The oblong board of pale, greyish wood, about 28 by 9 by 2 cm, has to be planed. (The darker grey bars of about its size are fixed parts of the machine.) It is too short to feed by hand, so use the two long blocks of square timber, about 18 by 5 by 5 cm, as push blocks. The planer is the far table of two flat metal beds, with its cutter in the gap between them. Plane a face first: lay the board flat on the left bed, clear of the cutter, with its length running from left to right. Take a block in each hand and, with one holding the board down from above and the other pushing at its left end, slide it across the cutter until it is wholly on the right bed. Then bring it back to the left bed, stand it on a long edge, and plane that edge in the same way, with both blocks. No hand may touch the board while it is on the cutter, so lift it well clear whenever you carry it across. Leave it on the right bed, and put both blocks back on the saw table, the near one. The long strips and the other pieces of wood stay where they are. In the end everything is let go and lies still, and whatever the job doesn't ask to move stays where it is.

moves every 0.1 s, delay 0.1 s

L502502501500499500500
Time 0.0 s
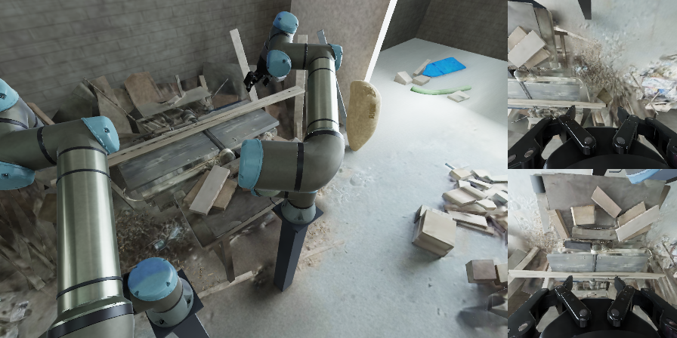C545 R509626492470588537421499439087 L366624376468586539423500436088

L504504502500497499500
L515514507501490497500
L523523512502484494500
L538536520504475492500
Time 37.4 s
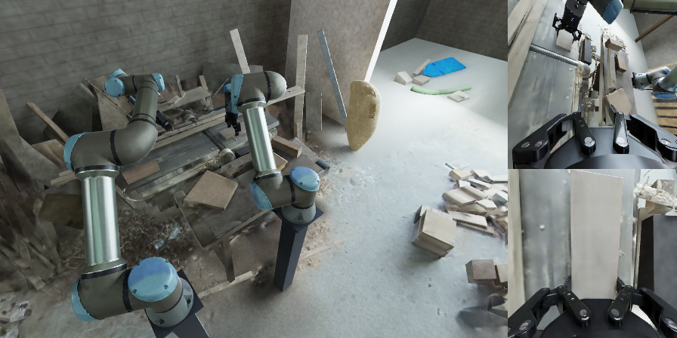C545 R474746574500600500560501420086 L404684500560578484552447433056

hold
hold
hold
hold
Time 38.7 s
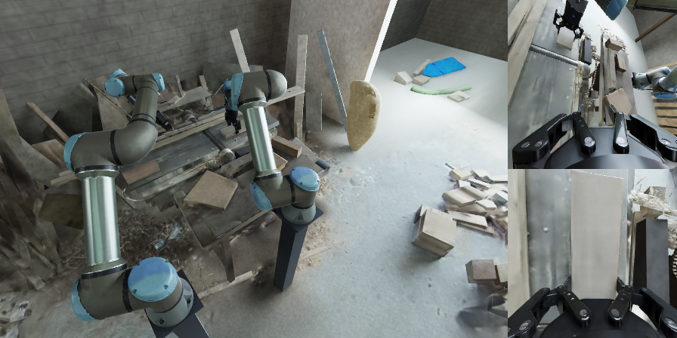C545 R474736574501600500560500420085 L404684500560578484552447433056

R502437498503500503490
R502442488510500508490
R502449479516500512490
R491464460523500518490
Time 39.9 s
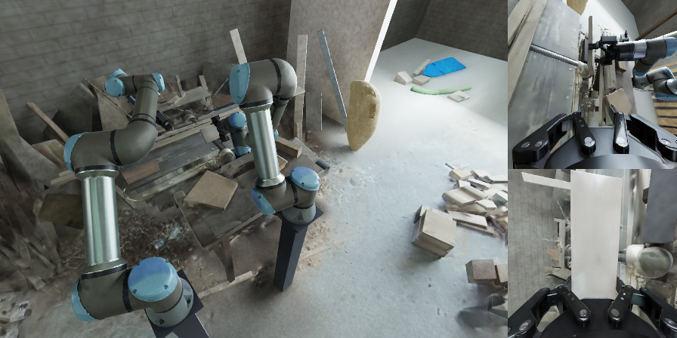C545 R448708523450559564536581453085 L404684500560578484552447433056

R444500445507500506490
R440499450503500502490
R439499451
R438499452
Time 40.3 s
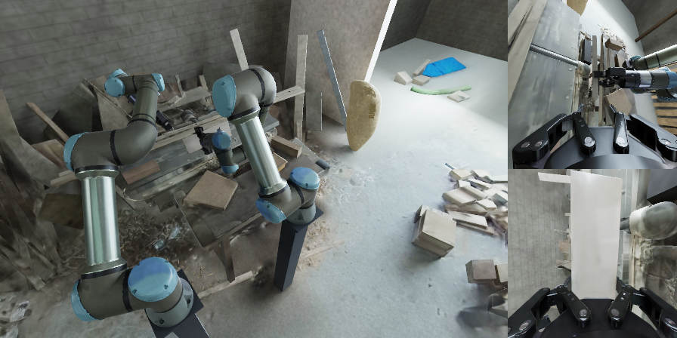C545 R426708504448553567533585459085 L404684500560578484552447433056

R439500452
R444499456
R449500460
R462500470
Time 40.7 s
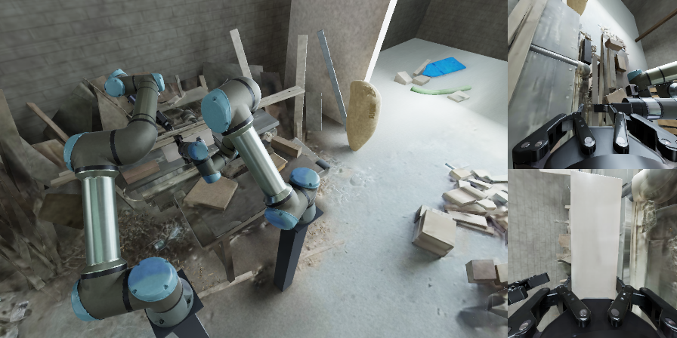C545 R405708487448553567533585459085 L404684500560578484552447433056

R471500477
R485500489
R492499494
hold
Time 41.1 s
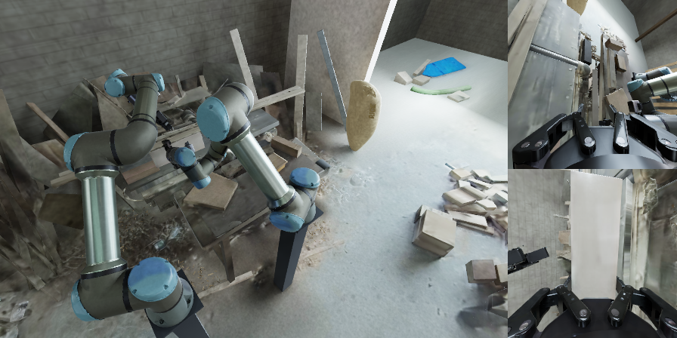C545 R398709481448553567533585459085 L404684500560578484552447433056

hold
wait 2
L502502499
L503504499
L510512497
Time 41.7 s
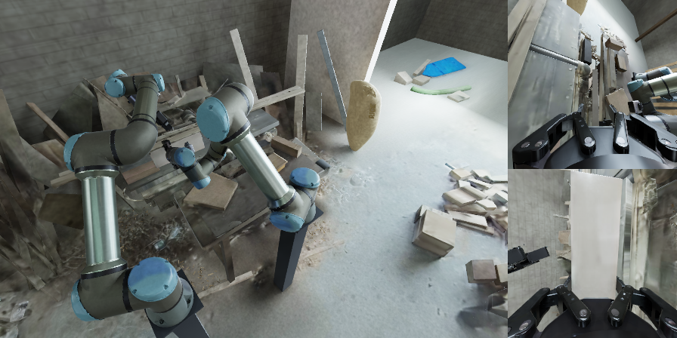C545 R398709481448553567533585459085 L404686499560578483552446434056

L516517496
L522525494
L523528493
L522527493501500501500
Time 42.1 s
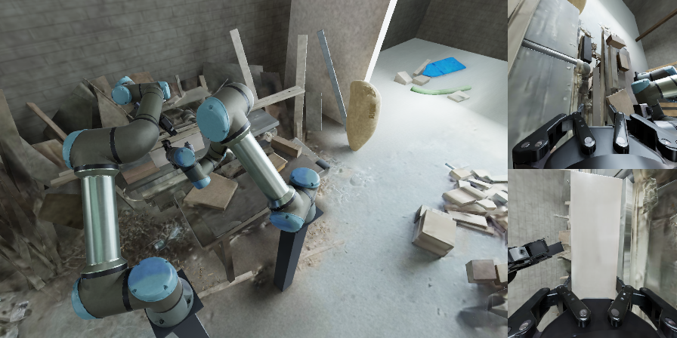C545 R398708481448553567532585459085 L411695498560578483552446433056

L521525494
L516517496
L512513497
L506504499500500500460
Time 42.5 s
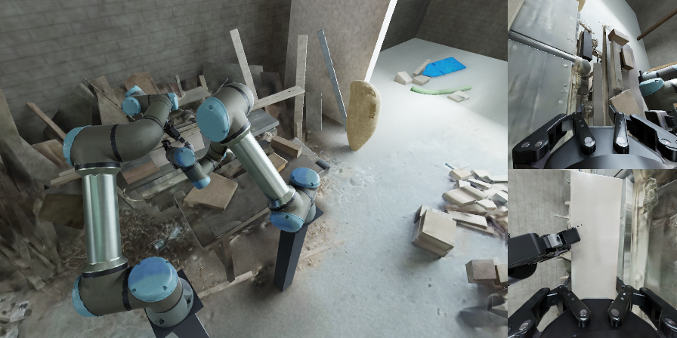C545 R398708481448553567532585459085 L417703496559579484552447433056

L503501500500500500460
L501498500500500500460
L500499500500500500460
L500499500500500500474
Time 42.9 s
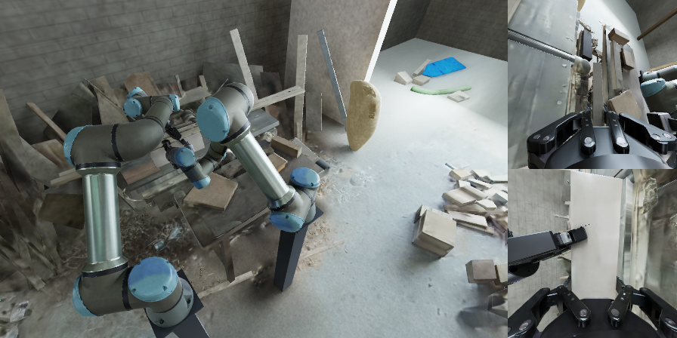C545 R398708481448553567532585459085 L418703496559579484552447433021

L500499500500500500479
L500499500500500500479
L500499500500500500479
R500501500500500500514
hold
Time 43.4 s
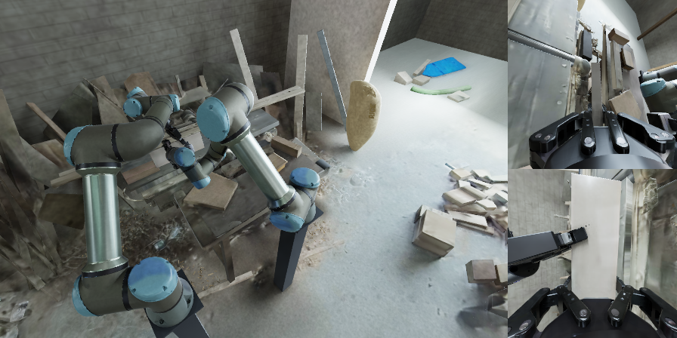C545 R398708481448552567532585459085 L418703496559579484552447433021

hold
hold
hold
hold
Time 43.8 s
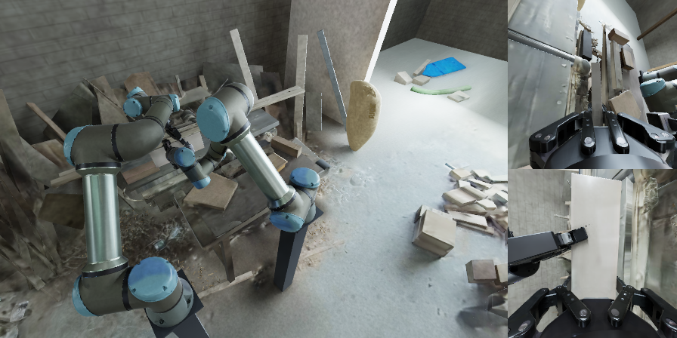C545 R398708481448552567532585459087 L418703496559579484552447433021

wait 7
R500499499
R501499499
R505494493
R510490487
R515484480
R517482478
R515485483499501500500 L500500500
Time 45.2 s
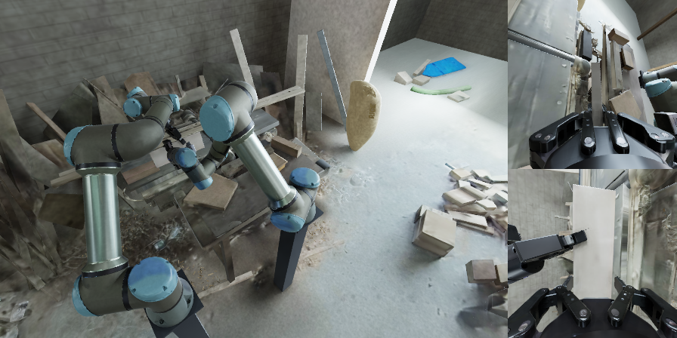C545 R402704475448553567532585459087 L418703496559579484552447433021

R511490491 L500501501501500501490
R520496502496504501500 L500505507503500502490
R531498507494506501500 L500509511505500504490
R551499515490511502500 L499516521508500506490
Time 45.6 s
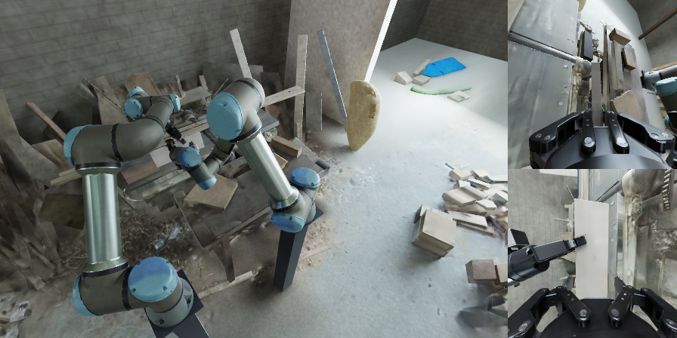C545 R410702474450555567530583454087 L418704498557581487554451431021

R562499519487513502500 L499522526510500508490
R573499522485515502490 L498525532513500509490
R575499523485515502490 L499527532513500510490
R576500522485516502490 L498528533513500510490
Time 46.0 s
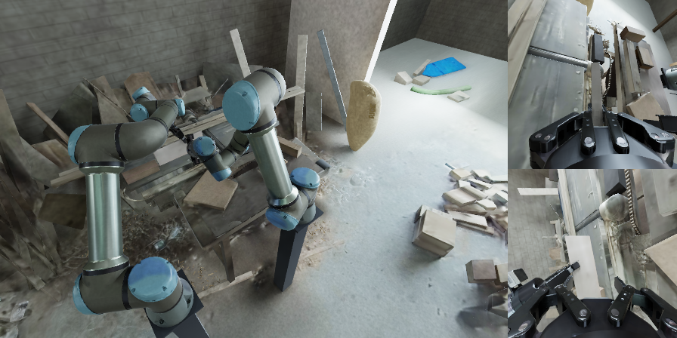C545 R434702482461566564519574436078 L417711509548588500558469425021

R576500523485516502500 L499528533513500510490
R576500522484517502500 L498527532513500510490
R576500522484516502500 L499526530512499510490
R576499522484517503500 L499522525510499508490
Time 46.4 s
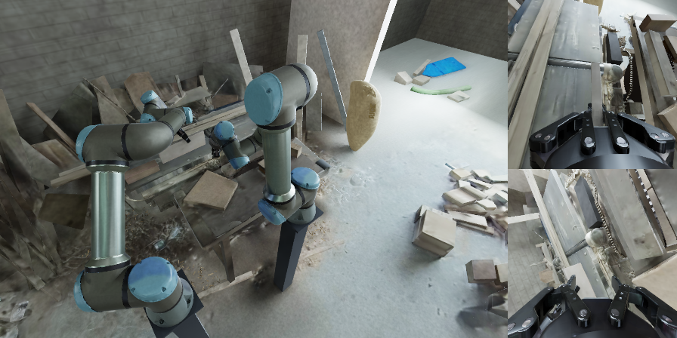C545 R462702490472577557502560420077 L417719521536592516561490421021

R577499522485516503500 L500519520508500506490
R576500522485516502500 L500513512505500504490
R576500522485516502500 L500510507502500502490
R576500522485516502500 L500507501
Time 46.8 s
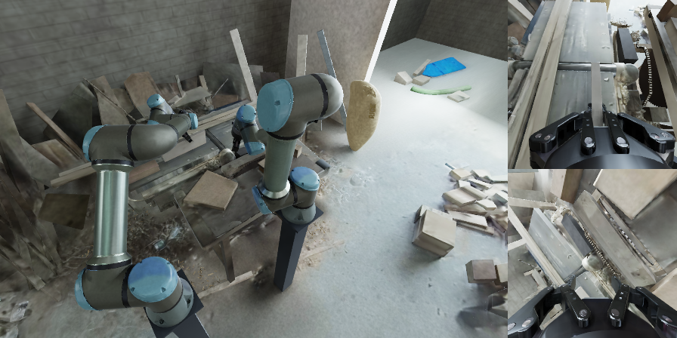C545 R490703498480587545483542411077 L416723527530592524562500421021

R576499522485516502500 L500505500
R576499523485516502500 L500504499
R575499523485516502500 L500503499
R575499523485516502500 L500503499
